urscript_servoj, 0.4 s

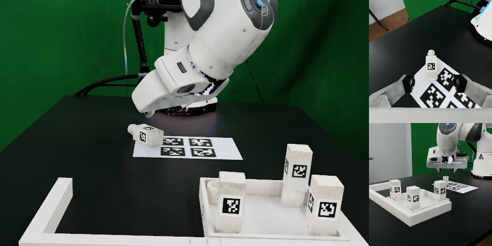R joints 29 16 -27 -150 -24 127 26, 292 -64 82, -54 -45 -71, -64 77 0, 58. Camera 1087 -109 289, -95 10 -28, 9 99 5
servoj([0.5030, 0.2860, -0.4639, -2.6142, -0.4121, 2.2194, 0.4616])
rq_move(70)

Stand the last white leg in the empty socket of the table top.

servoj([0.4873, 0.3266, -0.4590, -2.6221, -0.4164, 2.2698, 0.4659])
rq_move(67)
